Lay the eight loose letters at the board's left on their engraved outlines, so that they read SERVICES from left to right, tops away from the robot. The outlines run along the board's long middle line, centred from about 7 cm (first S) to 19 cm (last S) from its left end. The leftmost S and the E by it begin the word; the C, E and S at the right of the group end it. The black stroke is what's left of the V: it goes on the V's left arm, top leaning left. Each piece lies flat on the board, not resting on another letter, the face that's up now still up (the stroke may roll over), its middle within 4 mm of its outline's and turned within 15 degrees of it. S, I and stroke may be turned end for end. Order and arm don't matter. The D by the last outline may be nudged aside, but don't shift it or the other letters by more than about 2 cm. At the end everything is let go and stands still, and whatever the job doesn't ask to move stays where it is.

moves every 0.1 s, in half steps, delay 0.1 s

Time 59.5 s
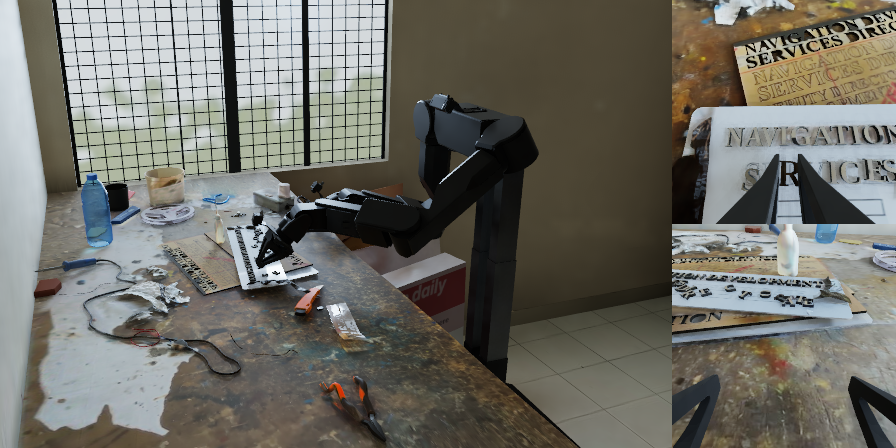C520 R466688746413537468465499594100e572698797 L442688667433572484476499597014e540647640

hold
hold
hold
hold
hold
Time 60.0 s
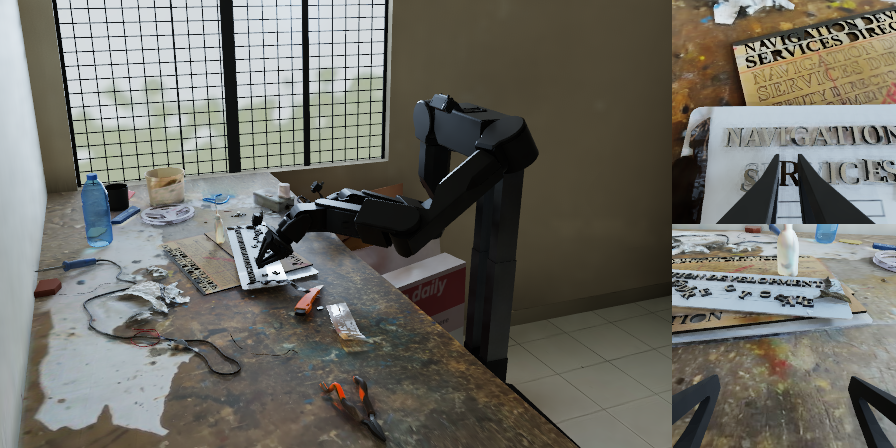C520 R466688746413537468465499594100e572698797 L442689667433572484476499597014e540647640

hold
L501500503
L500502504
L502506507
L504508508
L503510503
L503510499
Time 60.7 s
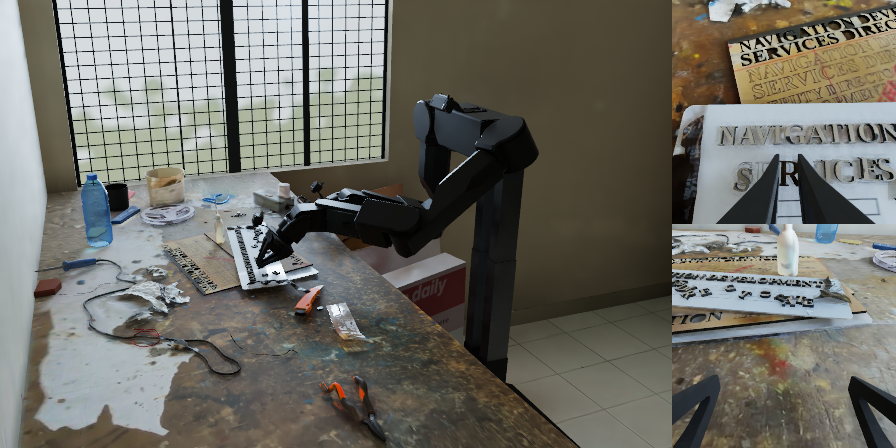C520 R466688746413537468465499594100e572698797 L442689669433572485476498597014e540648641

L503508499
L503508499
L503506499
hold
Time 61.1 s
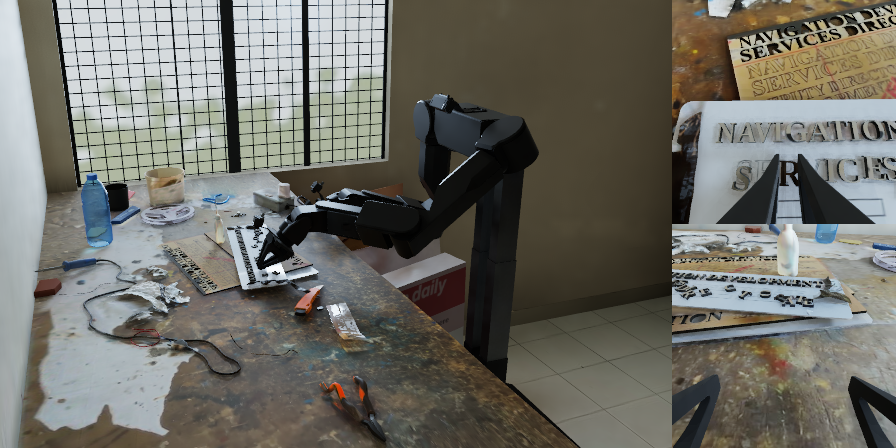C520 R466688746413537468465499594100e572698797 L443691669433572485476498597014e540648641

hold
hold
L501500498498498499514
L501500498498500499511
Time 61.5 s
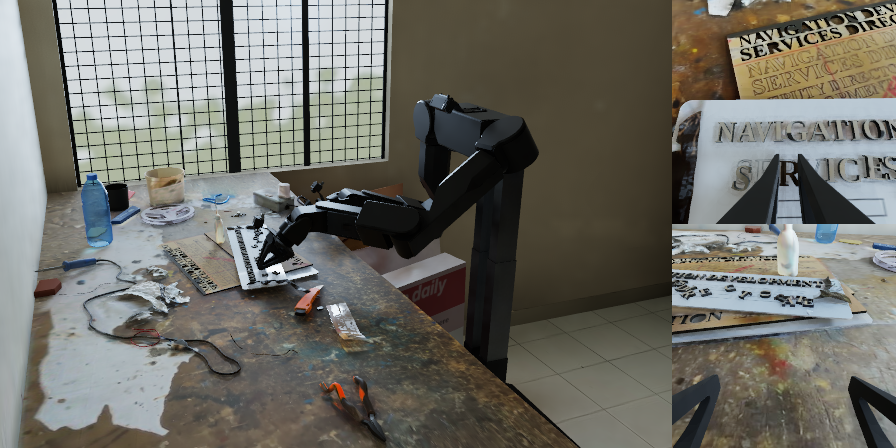C520 R466688746413537468465499594100e572698797 L443691668433572485476498597016e541648641

L499500502498500499506
hold
hold
hold
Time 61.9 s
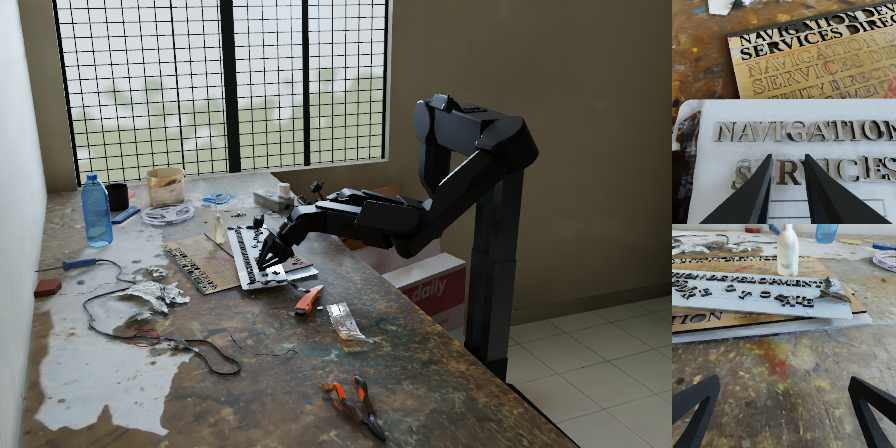C520 R466688746413537468465499594100e572698797 L443691669433573485476498597025e540648641

L495490496
L491482495499500504500
L489474496
L487468495498500506500
L489464489500504506500
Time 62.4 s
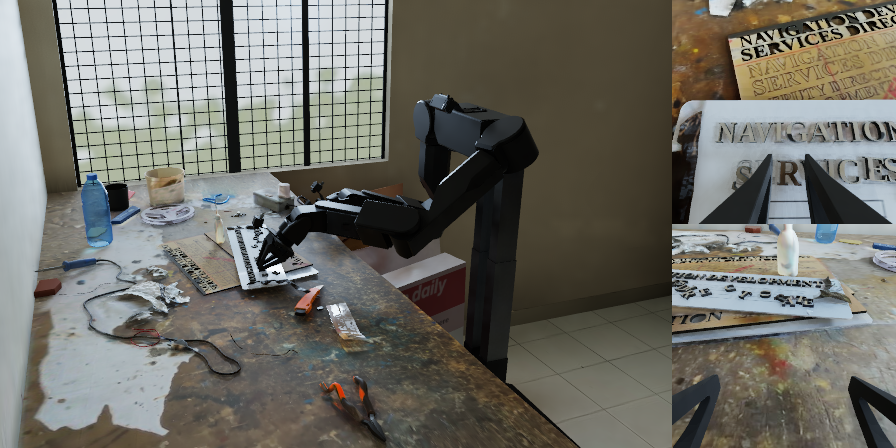C520 R466688746413537468465499594100e572698797 L442690668433572484475498597025e540648641

L499470485501506503500
L509478469500510500500
L515480454500514500500
L517484442500512500500
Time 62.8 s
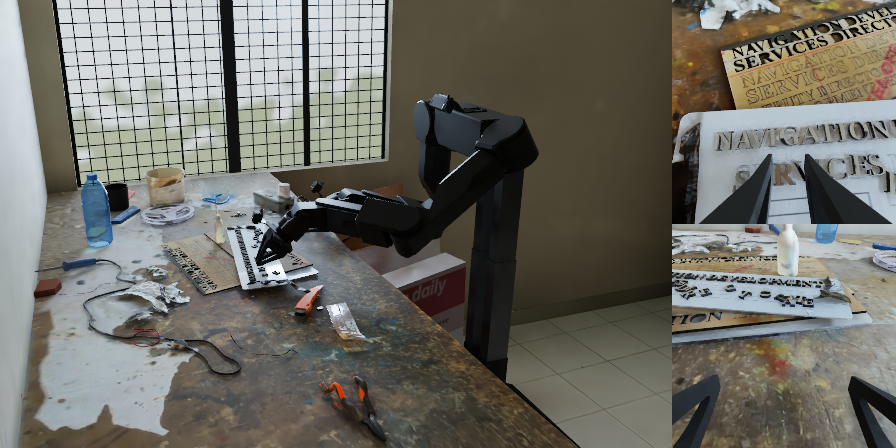C520 R466688746413537468465499594100e572698797 L442687668432572490483498599025e541646638

L516486451499510502500
L512484468501508503500
L510490480502506501500
L509498482502504501500
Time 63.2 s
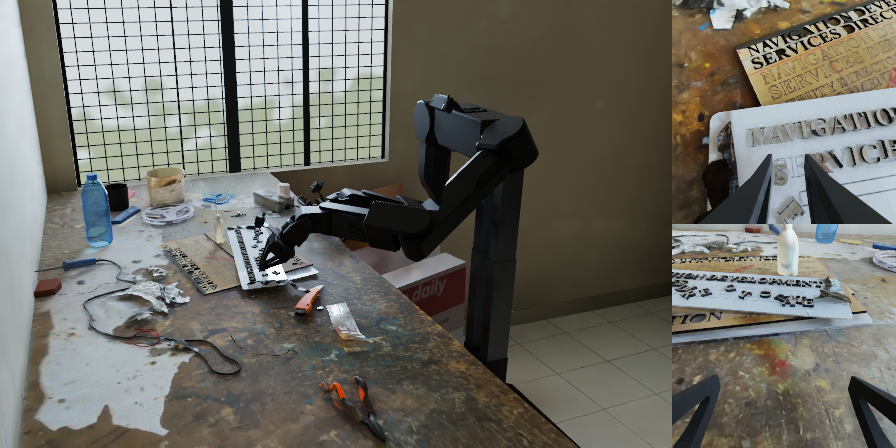C520 R466688746413537468465499594100e572698797 L445687662432573495490498600025e546645631

L510500480502504501500
L507502481
L505506487
L505508493
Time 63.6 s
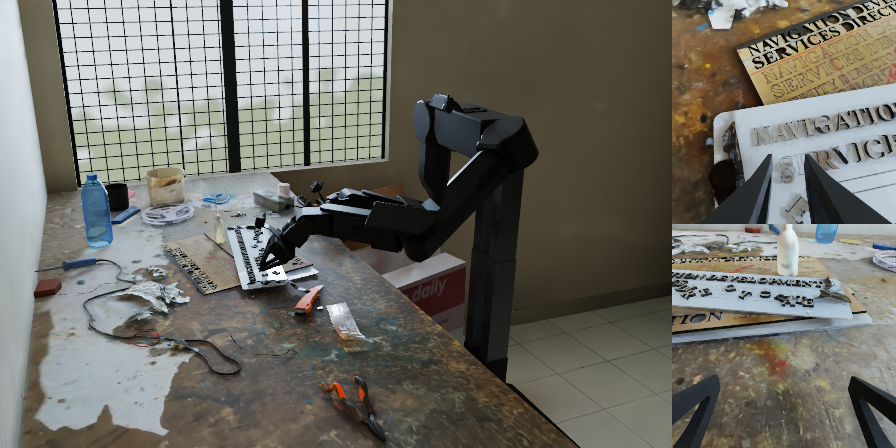C520 R466688746413537468465499594100e572698797 L445687660431573497493498600025e547645629

L507512494
L505512498
L503508497
L505506493
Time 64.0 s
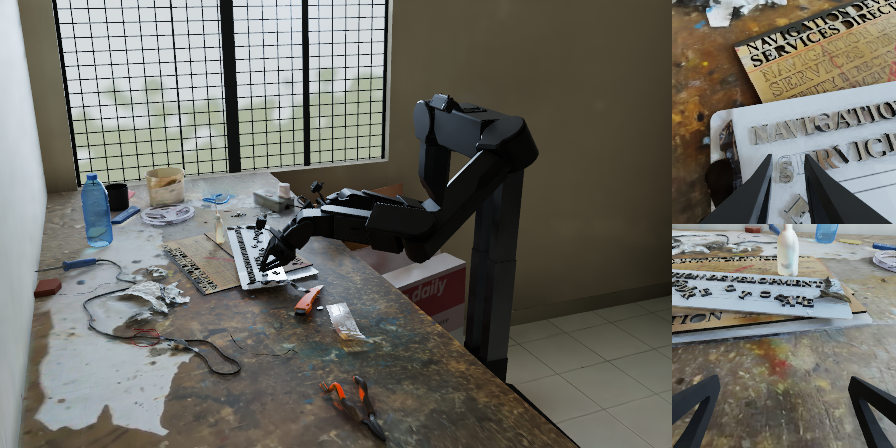C520 R466688746413537468465499594100e572698797 L446688661431573497493497600025e547646630

L504504491
L504504491
L504504491
L504504489
L502504494
L502502494
L502500494
L501500496
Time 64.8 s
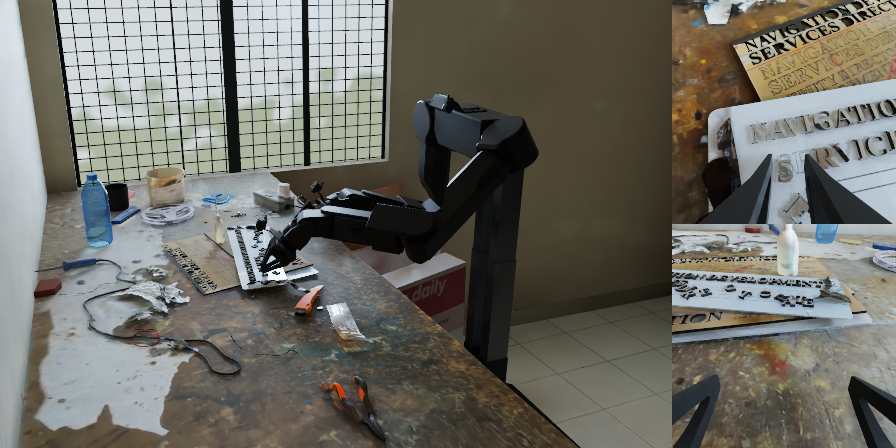C520 R466688746413537468465499594100e572698797 L446689661431573498493497600025e547646630

L501500496
L501500496
L501500496
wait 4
L501502503
L500502506
L502506507
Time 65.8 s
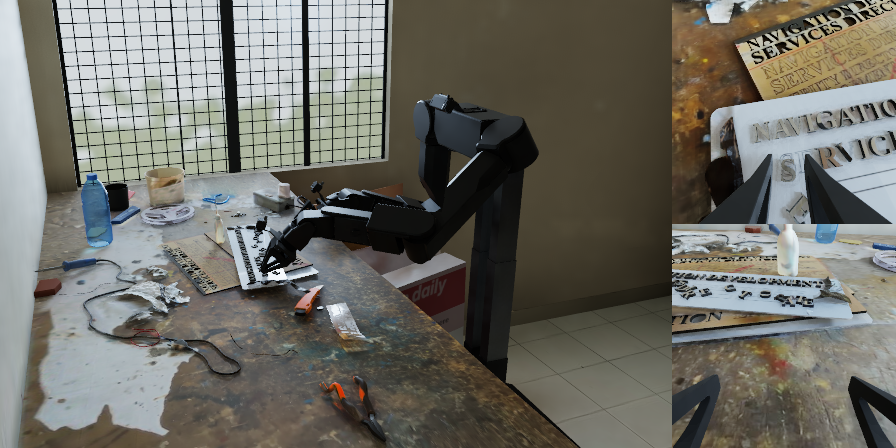C520 R466688746413537468465499594100e572698797 L446689660431573497493497600025e548646629

L501508509500498500500
L501510509
L501510513
L500508511
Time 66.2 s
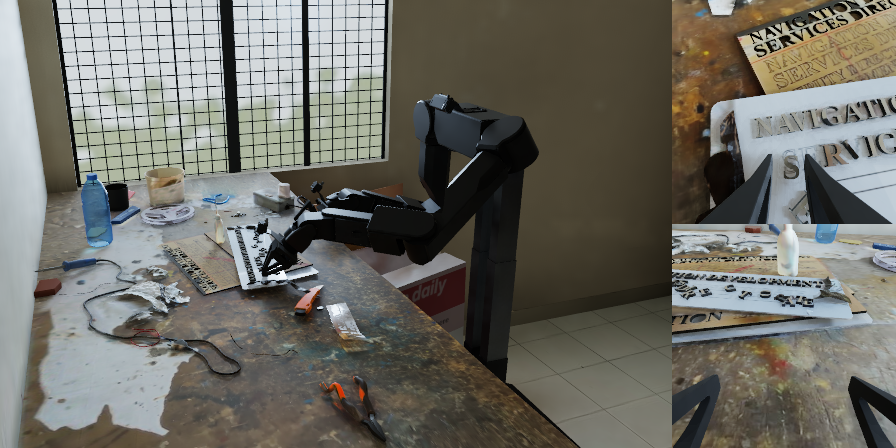C520 R466688746413537468465499594100e572698797 L447691660432573496491497600025e548647629

L499508508
L498504510
L497502507
L496500509
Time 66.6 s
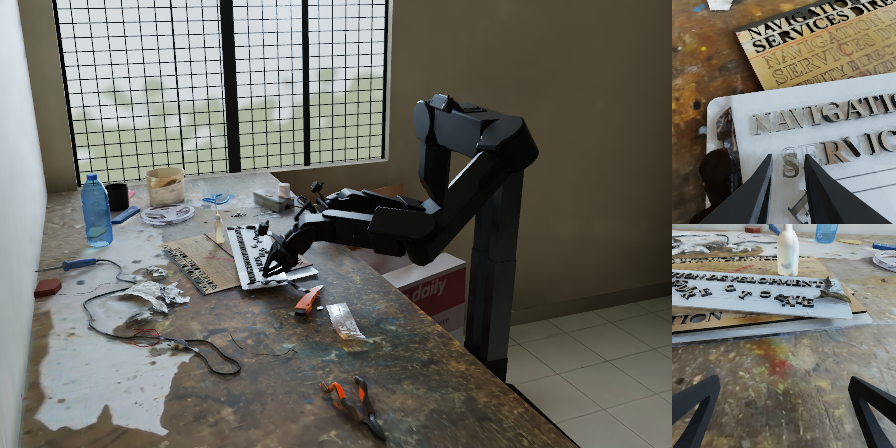C520 R466688746413537468465499594100e572698797 L447692660432573497491497600025e548648630

L496500509
L497500507
L497500507
L499500504
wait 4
L499500504
L499500504
L499500504
L499500504
L499500504
L499498504500498500484
L499498504500498500484
L500498506500502500493
hold
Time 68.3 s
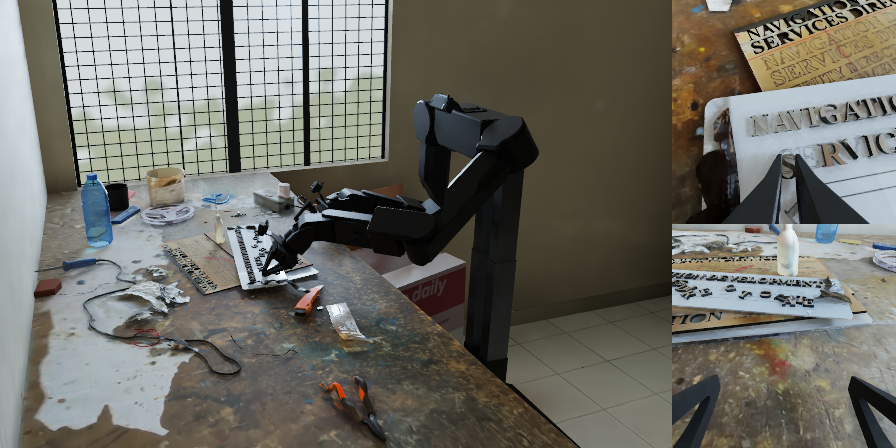C520 R466688746413537468465499594100e572698797 L447692661431573497491496600010e548648630

L500498494
L500498494
L496492492
L493484491499498502500
L491478490499498504500
L486470491
L486468491498500506500
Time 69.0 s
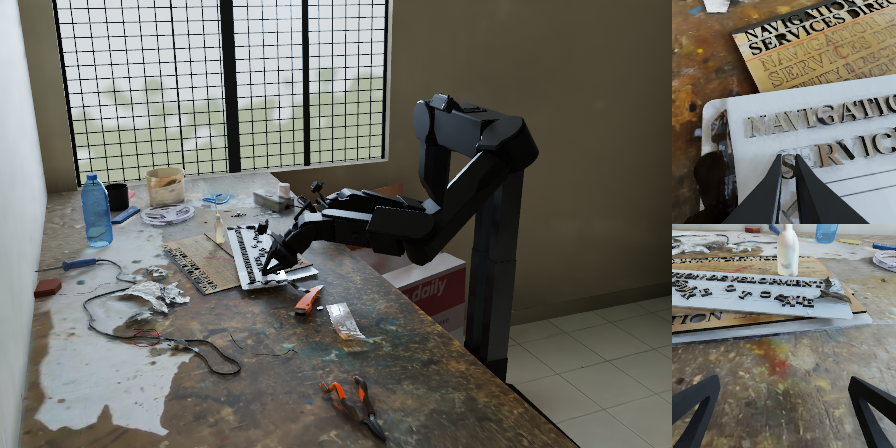C520 R466688746413537468465499594100e572698797 L446691661431573497491496600010e548648630

L486470491498500506500
L495478490499494502500
L496474488500488500500
L498474495500486500500
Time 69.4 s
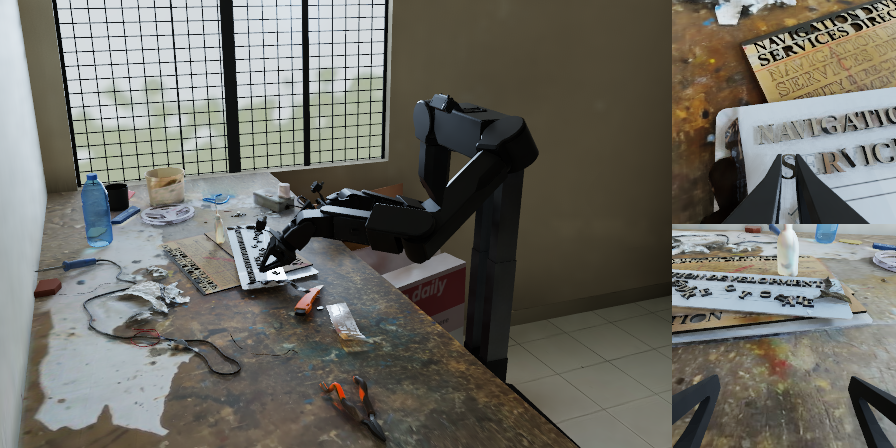C520 R466688746413537468465499594100e572698797 L446689659431573494487497599010e547646630

L497476503499482502500
L496488518499488502500
L494496528502494501500
L496498518
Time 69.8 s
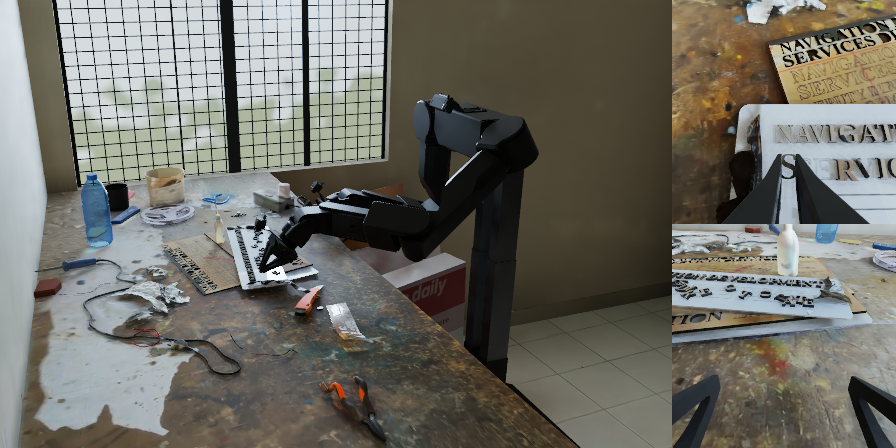C520 R466688746413537468465499594100e572698797 L446687657434573485475498597010e545646632

L498504512
L499508504
L499508504
L500512506
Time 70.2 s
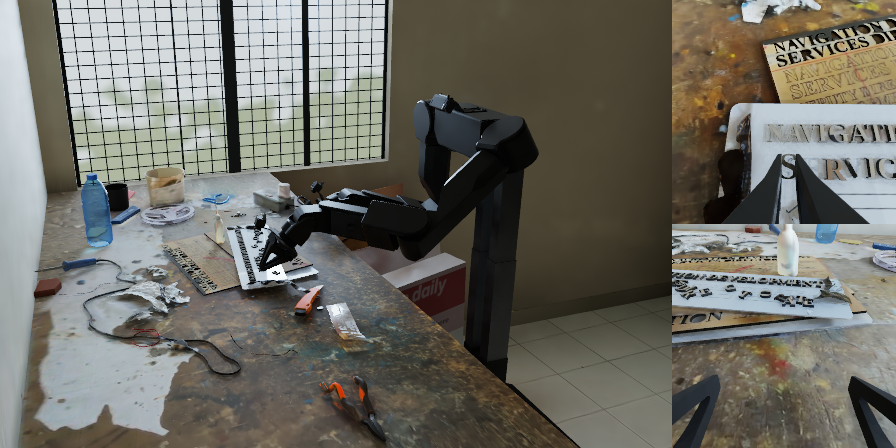C520 R466688746413537468465499594100e572698797 L446687658434573485474497597010e544646634

L498514510
L498510510
L499506508
L500504504
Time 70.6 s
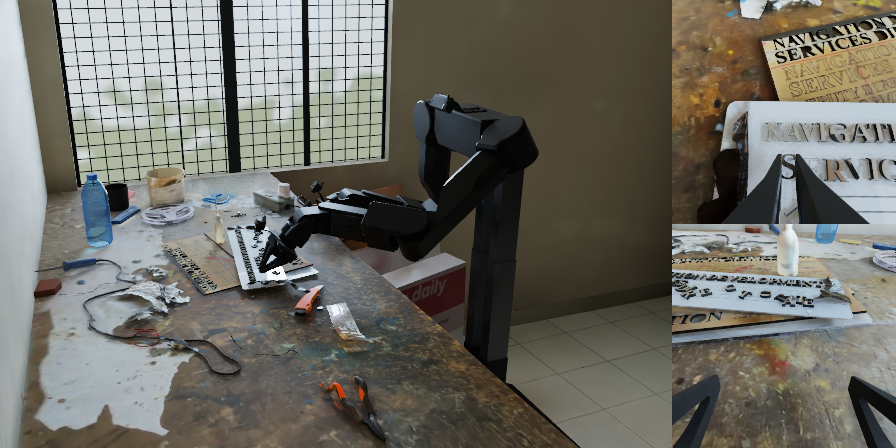C520 R466688746413537468465499594100e572698797 L446689659434573484474497597010e544647634

L500504504
L500504504
L500504504
hold
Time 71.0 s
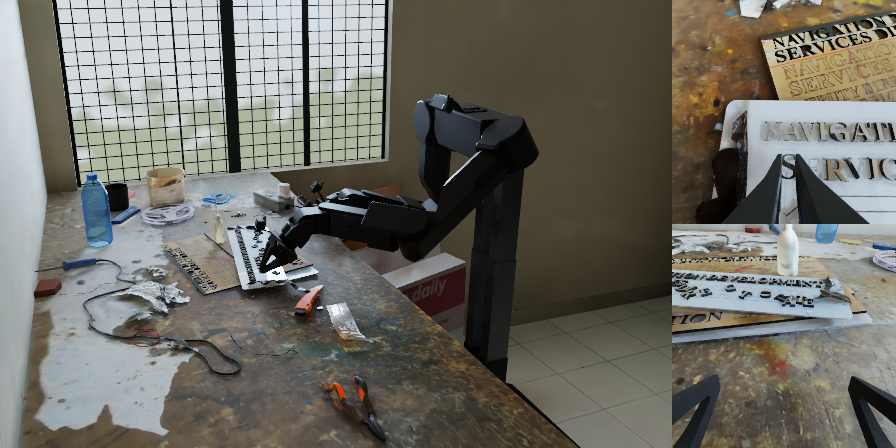C520 R466688746413537468465499594100e572698797 L446689659434573484474497597010e544647634

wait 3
L499500502
L500502506
L502506507
L503508510
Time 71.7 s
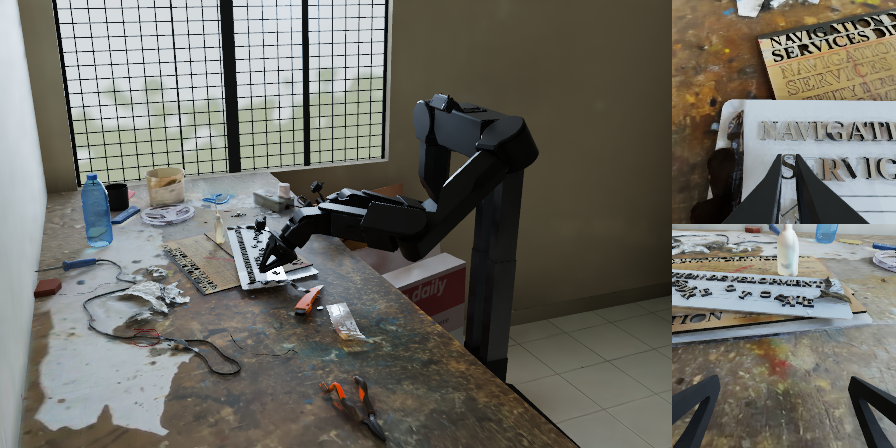C520 R466688746413537468465499594100e572698797 L445690660434573485474497597010e544648635

L502510505
L502510501501500498500
L503510499
L503510497
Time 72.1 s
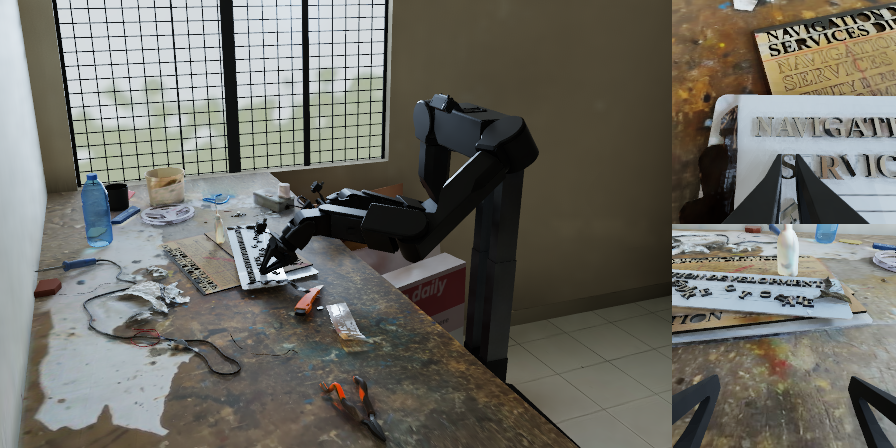C520 R466688746413537468465499594100e572698797 L446691661434573485474497597010e544649636

L503508499
L501504498
hold
hold
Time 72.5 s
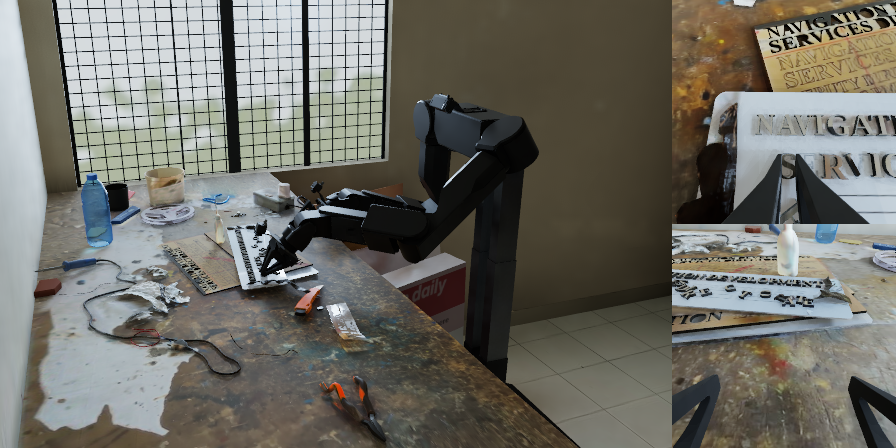C520 R466688746413537468465499594100e572698797 L446692661434574485474497597010e544649636

L501500498503498499516
L501500498503498499516
L500500500500500500509
hold
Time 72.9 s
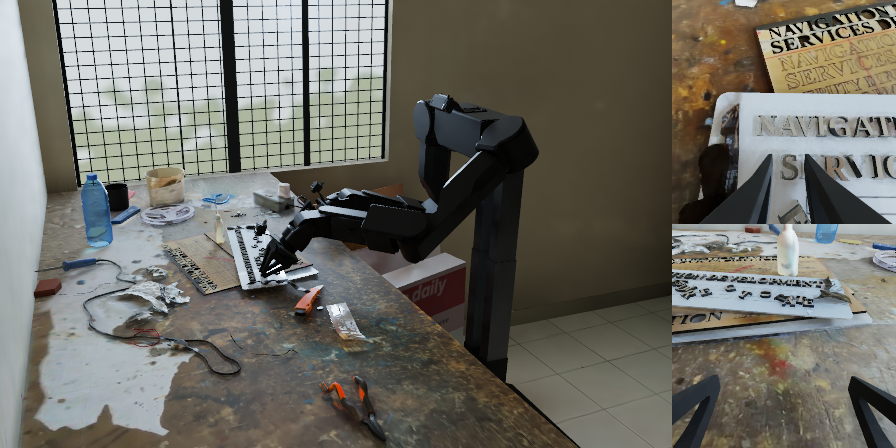C520 R466688746413537468465499594100e572698797 L446692660434574484474497597025e544649636

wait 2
L498492499
L492484499499500502500
L488474498498500506500
L486470497498500506500
L484466496
L484466496
L490472498499504504500
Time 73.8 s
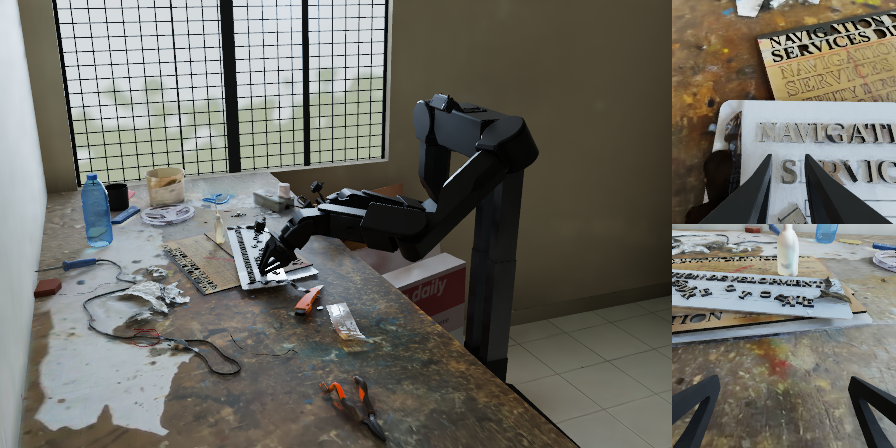C520 R466688746413537468465499594100e572698797 L445690660433573484474497596025e544648635

L494480498499506504500
L501482496499510502500
L505482493499514502500
L507480488499520504500
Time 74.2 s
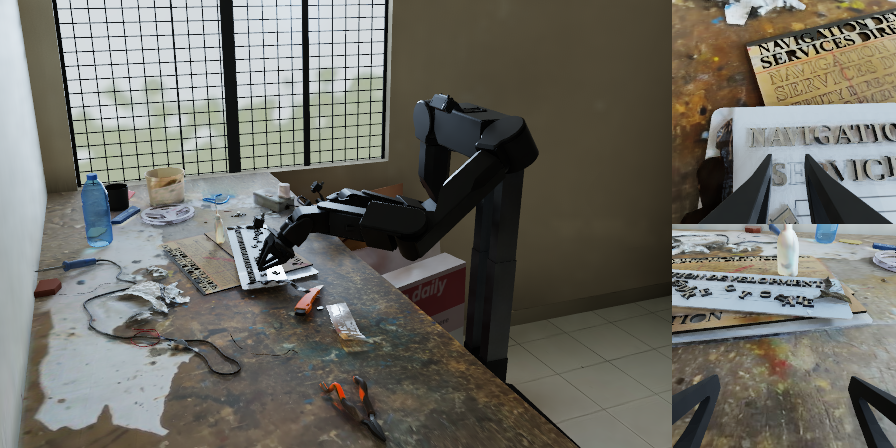C520 R466688746413537468465499594100e572698797 L444688662432572488480497598025e544647635

L510482480499522504500
L512482479499524502500
L513480483499528502500
L513478483499532504500
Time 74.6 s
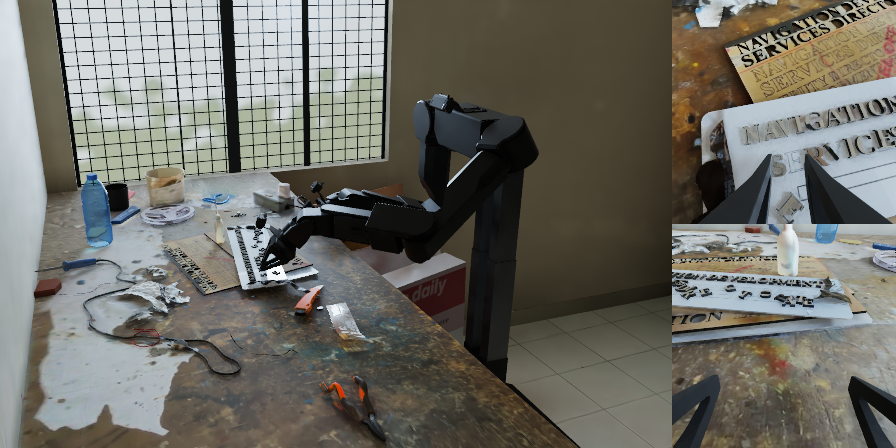C520 R466688746413537468465499594100e572698797 L446688663431573502499496600025e548646629

L513482483499532504500
L514486480499530504500
L514490480499532502500
L512492474497530501500
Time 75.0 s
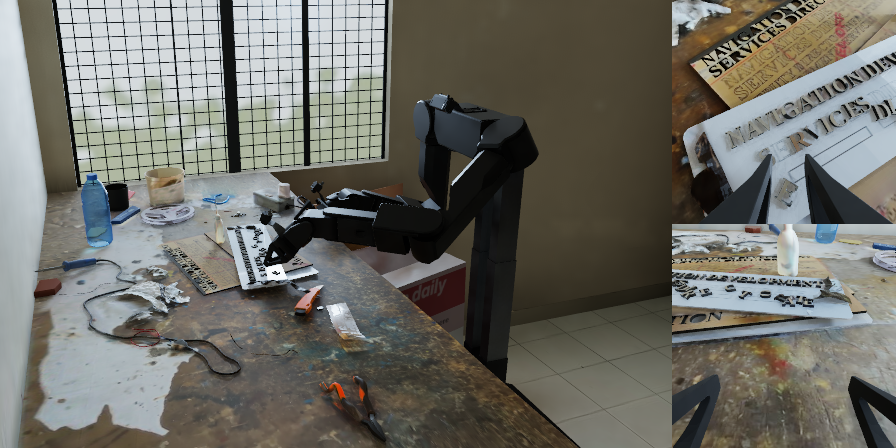C520 R466688746413537468465499594100e572698797 L449686666433571523527495596025e551642623

L510496463496526500500
L512496464497526501500
L511496466497524501500
L508498467496520499500
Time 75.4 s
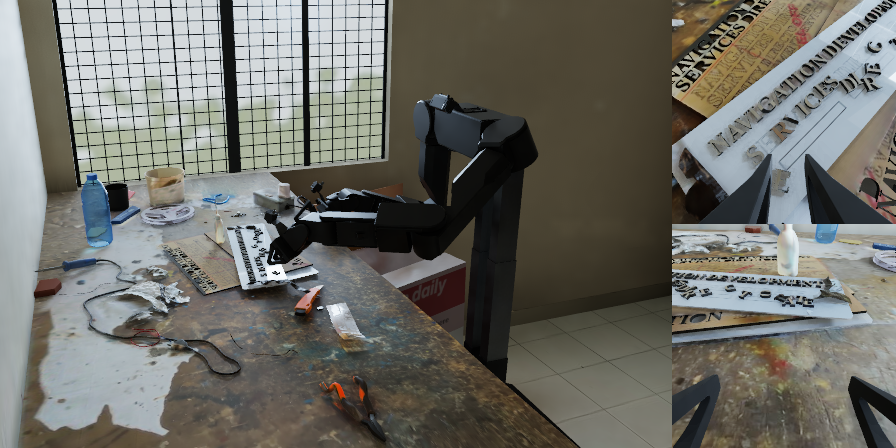C520 R466688746413537468465499594100e572698797 L452686667441570539551495586025e552638620

L506498468498518499500
L502496471497514501500
L502498473497512501500
L501500481497510501500
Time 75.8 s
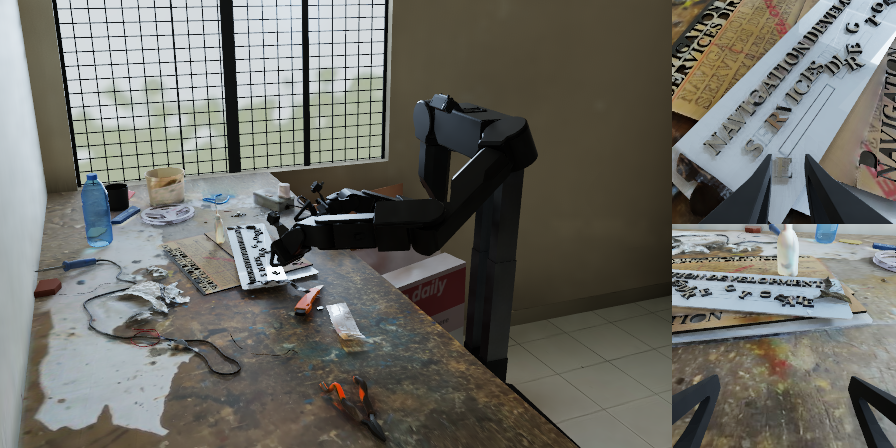C520 R466688746413537468465499594100e572698797 L455686665448570548564495576025e551635620

L495504479497502501500
L497506486
L498508495
L498506499
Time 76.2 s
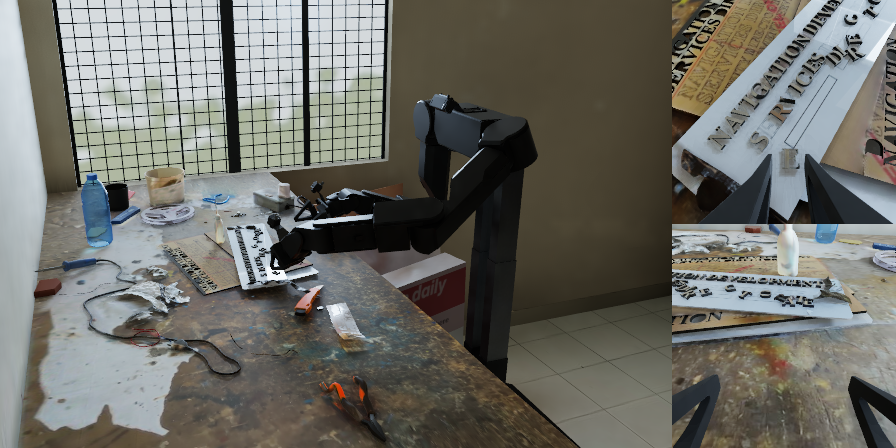C520 R466688746413537468465499594100e572698797 L455687663449570550566495575025e551634620

L498508499
L497508501
L499506502
L501504503
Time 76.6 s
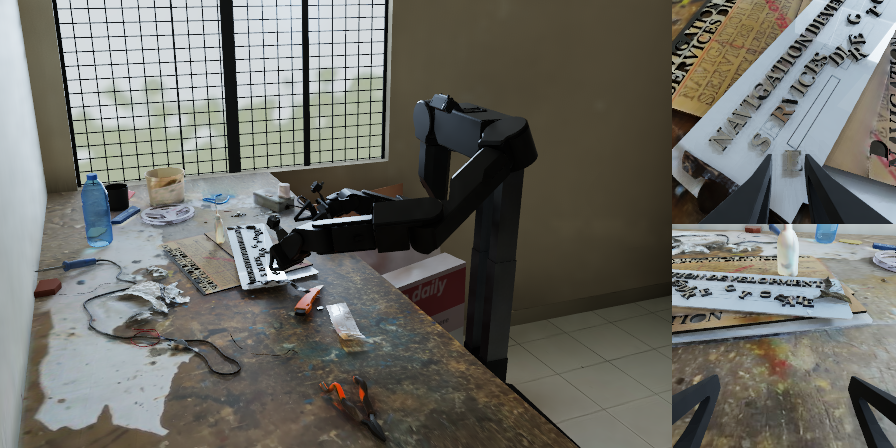C520 R466688746413537468465499594100e572698797 L454688663448570549566496575025e550634620

L502504501
L502504501
L502504501
L502504501
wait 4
L500502504
L501502509500502500500
L502506511
L502510511
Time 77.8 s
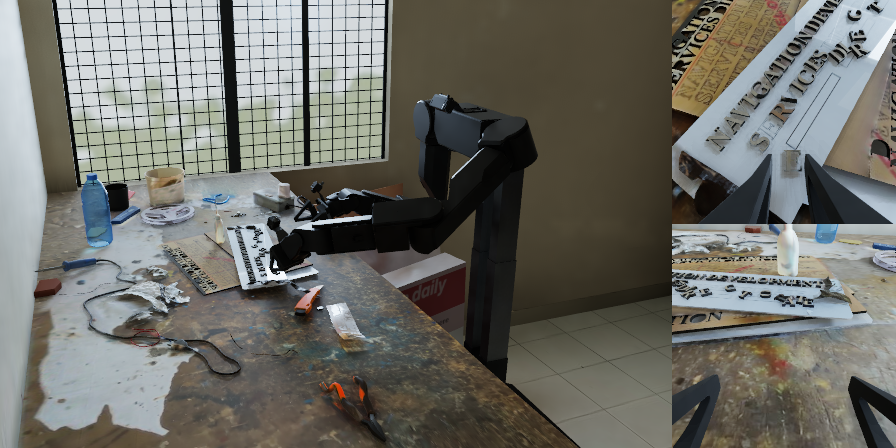C520 R466688746413537468465499594100e572698797 L454689663448570549566496575025e550635620

L504512508
L505514504503502499500
L504512501
L502514494
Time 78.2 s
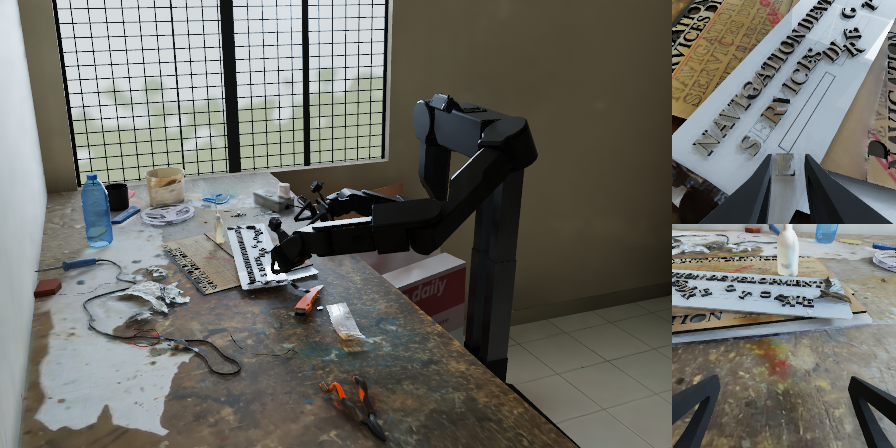C520 R466688746413537468465499594100e572698797 L455690665449570551568496574025e550635621

L500510494
L500506494
L500502496
hold
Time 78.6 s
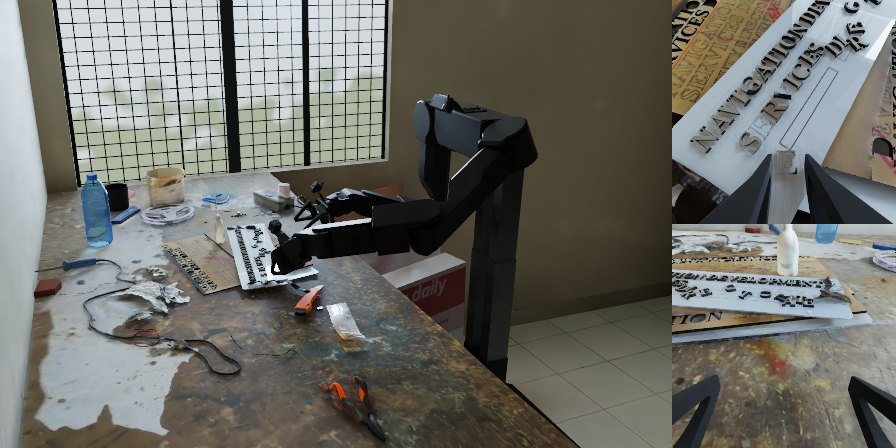C520 R466688746413537468465499594100e572698797 L455692664449570551567496574025e550636621

hold
L499502497500498500486
L499502497500498500486
L500502500500500500493
hold
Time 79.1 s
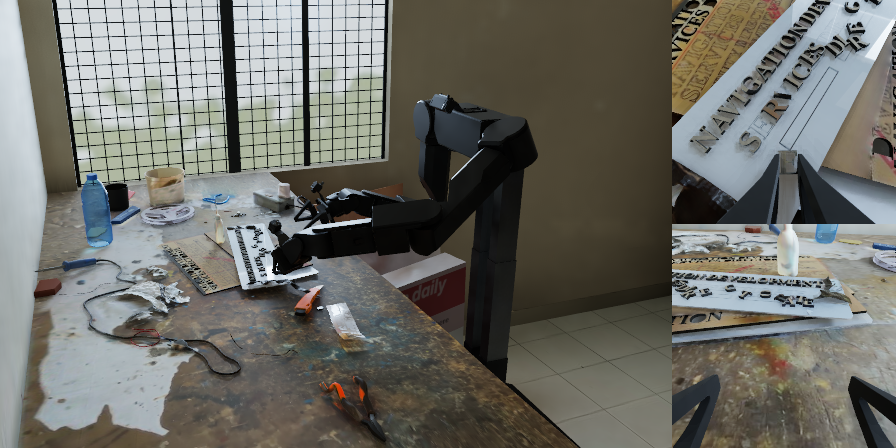C520 R466688746413537468465499594100e572698797 L455692664449570551567496574014e550636621

L501502498
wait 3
L498494499
L494488498499500502500
L489478496
L487472495499500504500
L485472494
L483468494498500506500
L482464496500496506500
L485464499500494504500
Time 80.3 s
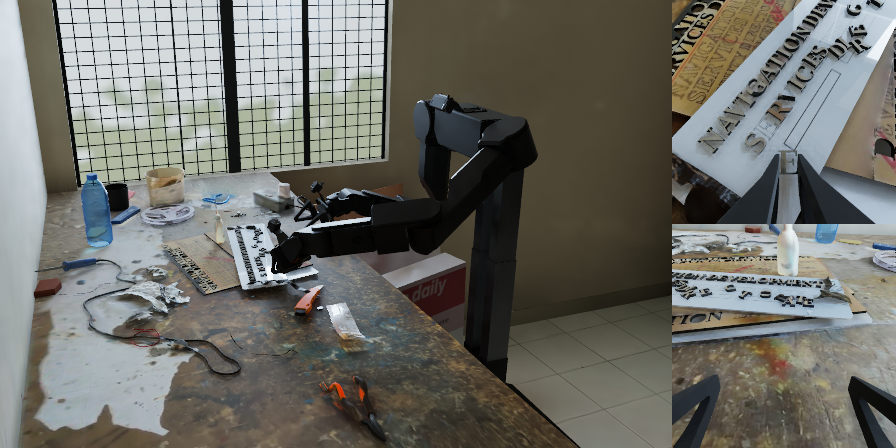C520 R466688746413537468465499594100e572698797 L454690663448570549567497575014e550635621

L490466503501490503500
L492468505501488503500
L494470511503484503500
L496478505501478503500
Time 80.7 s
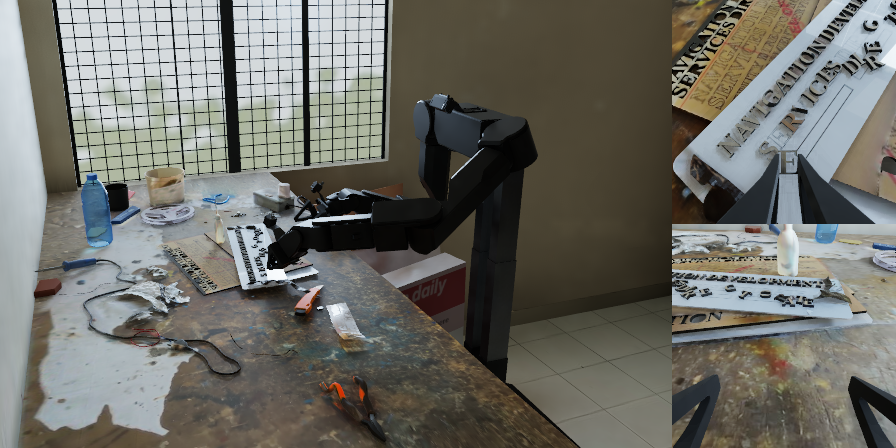C520 R466688746413537468465499594100e572698797 L451687663443570543559499581014e550635621

L502484507502476501500
L501484503502474501500
L499482504502472501500
L496482505502470501500
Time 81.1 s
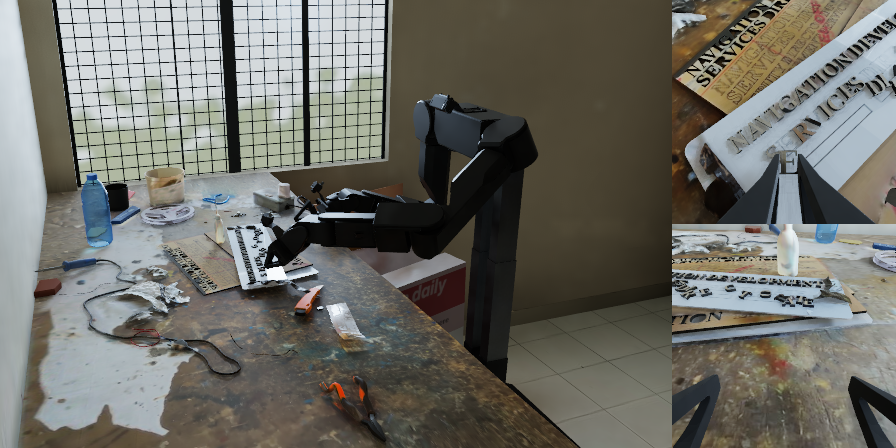C520 R466688746413537468465499594100e572698797 L449687662436571529540498592014e551639621

L495484513504472501500
L494484517502472501500
L491484529502472501500
L490482533503474503500
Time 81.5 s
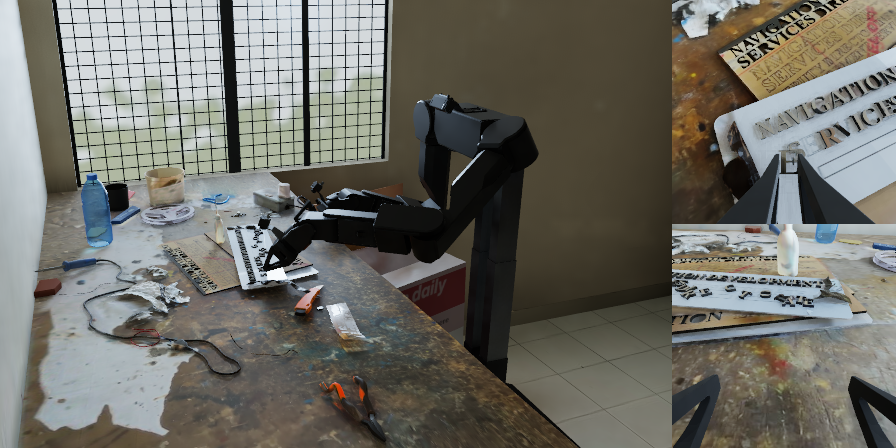C520 R466688746413537468465499594100e572698797 L448687659432573510513498599014e551642623

L489484528503474503500
L490488520502474501500
L490488520502478501500
L489488517502478501500
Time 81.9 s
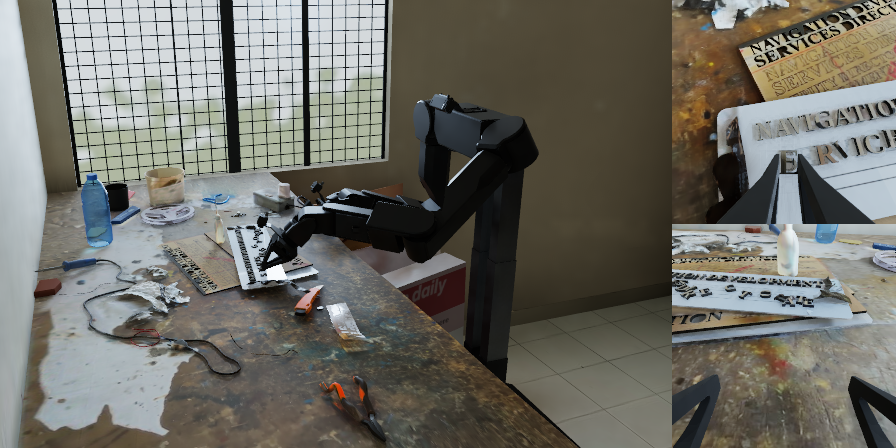C520 R466688746413537468465499594100e572698797 L447686661431573495491499600014e547645629

L492492510502480501500
L493496508502484501500
L496500500501488498500
L496504499501492498500
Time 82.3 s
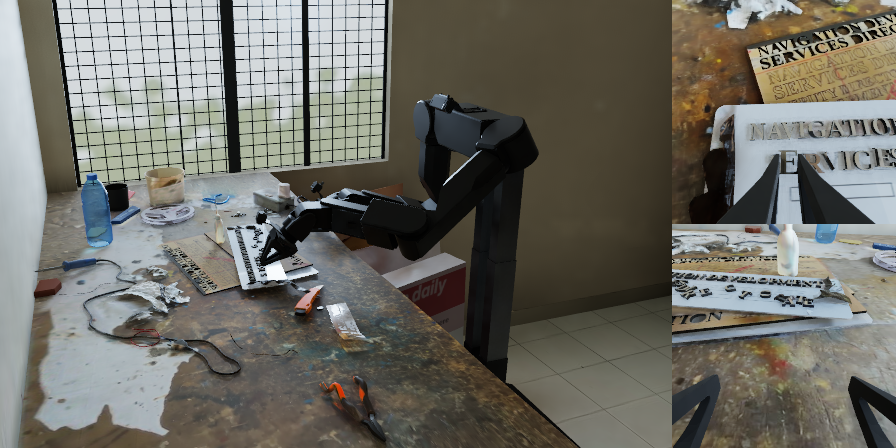C520 R466688746413537468465499594100e572698797 L446686663432572486478498597014e544646634

L496504500
L497508503
L497506503
L497504501
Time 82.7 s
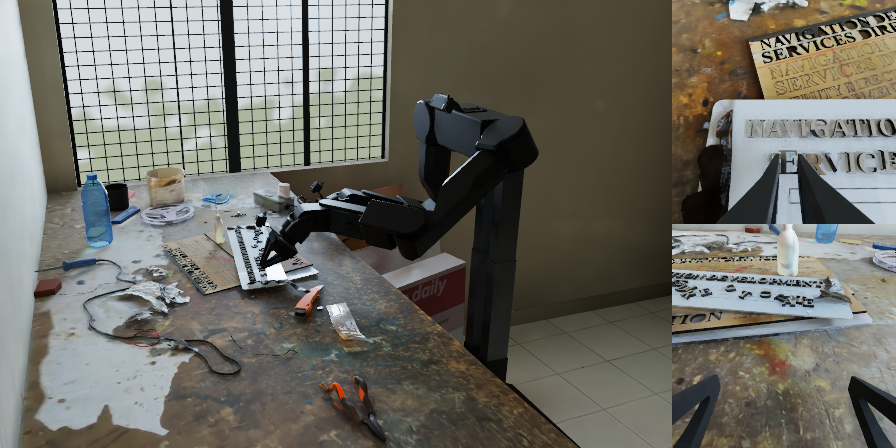C520 R466688746413537468465499594100e572698797 L446688663434573484475498597014e543647636

L497502503
L497500503
L497498503
L496494500
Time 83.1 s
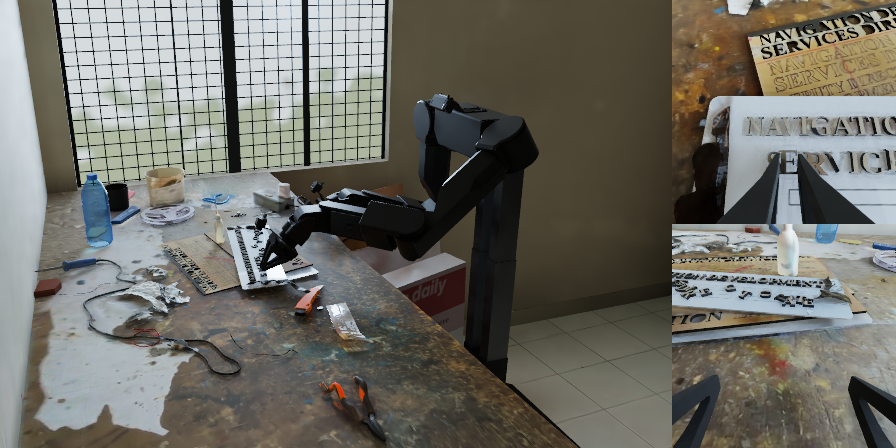C520 R466688746413537468465499594100e572698797 L446689663434573484475498597014e543648637

L496494500
L496492500
L496492500
L497494501
L497494501
L498496499
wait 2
L499500502
L500502504
L502504507
L502508507
L502508505
L503512503501500498500
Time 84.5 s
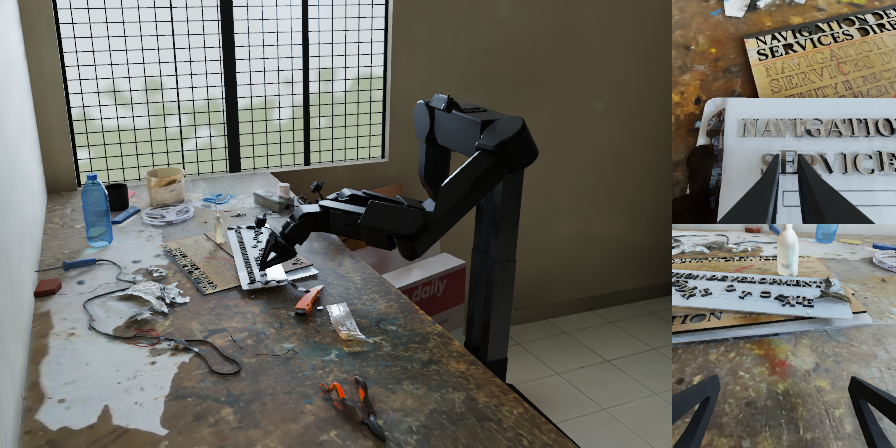C520 R466688746413537468465499594100e572698797 L445689665433573485475498597014e543648637

L504514501
L504514500
L506512500
L506512500
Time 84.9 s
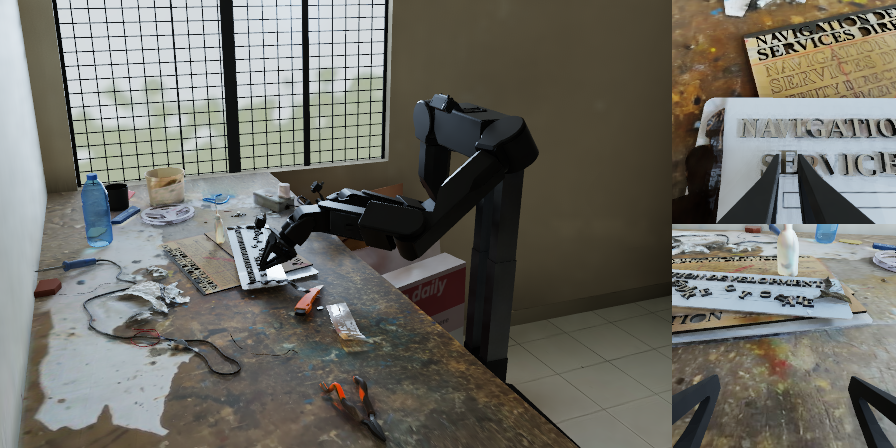C520 R466688746413537468465499594100e572698797 L445689664433573484475498597014e543648638

L504510500
L504510500
L504510500
L504508500
L503504499
hold
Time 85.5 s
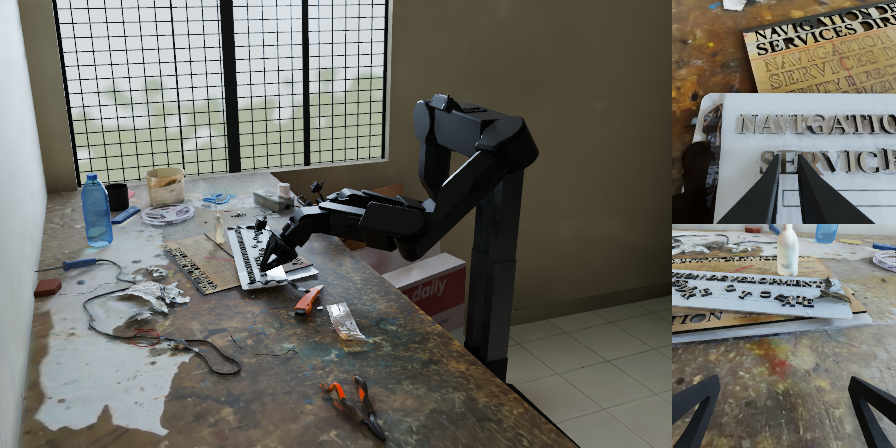C520 R466688746413537468465499594100e572698797 L446691665434573485475498597014e543649638

hold
hold
L501500498500500500511
L501500498500500500511
L501500498500500500507
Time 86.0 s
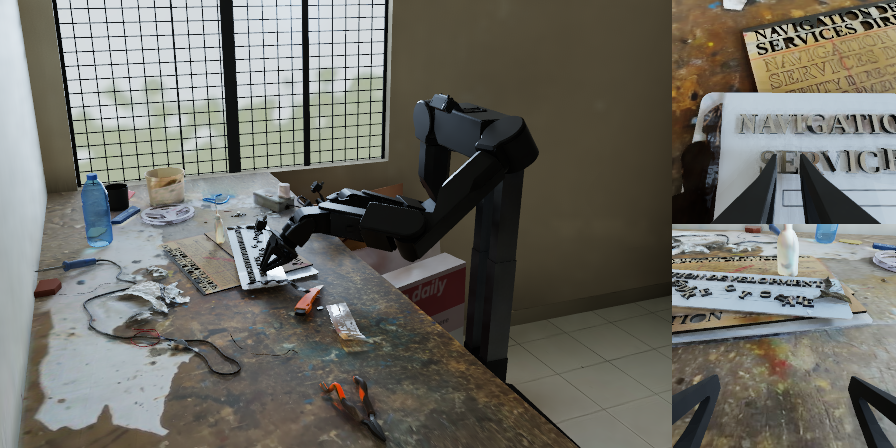C520 R466688746413537468465499594100e572698797 L446691665434573485475498597020e543649638

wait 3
L496492499
L493486497499500502500
L489476496
L488472493499498504500
L494452493
L503436499
